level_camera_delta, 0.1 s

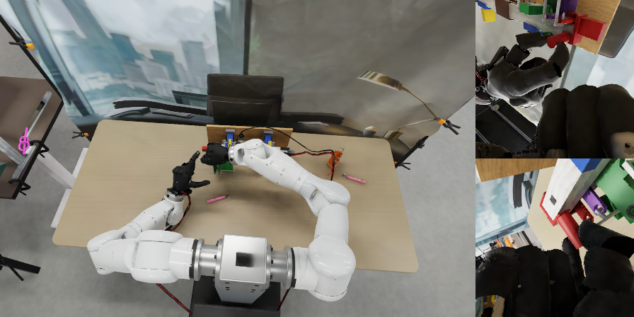R -97 1050 620, -16 89 42, 97 22 -11, 12, tips -15 -142 200, -13 -156 193, -21 -125 110, -6 -125 109, 8 -117 98. L -125 1026 562, 92 -2 38, -29 -69 66, 92, tips -69 79 201, -51 214 202, -19 123 108, -9 124 93, 8 116 92. Camera 1262, 2 86 50, 100 -2 0

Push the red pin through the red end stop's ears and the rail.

R500500500500500500512t496504502i498496503r500500500l500500500 L500500500500500500501t501500500i501499500l500500500
